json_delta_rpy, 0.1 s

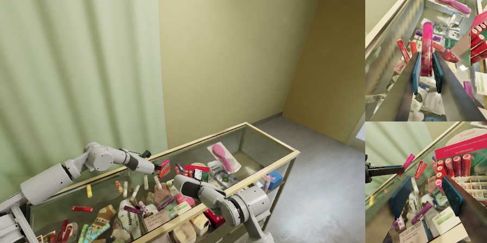R 547 -16 138, 79 31 -53, 6 -89 -44, 44. L 651 114 101, 45 -58 -68, -70 -70 14, 15. Base. Camera 52 0 697, 86 -1 -50, 0 -100 1

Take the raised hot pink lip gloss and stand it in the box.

{"right": {"position": {"x": 3.7, "y": 3.8, "z": 7.8}, "rotation": {"roll": 6.2, "pitch": 2.6, "yaw": 0.0}}, "left": {"position": {"x": -9.9, "y": -9.5, "z": 11.4}, "rotation": {"roll": -3.5, "pitch": -0.8, "yaw": -5.3}, "grip": 0.00}}
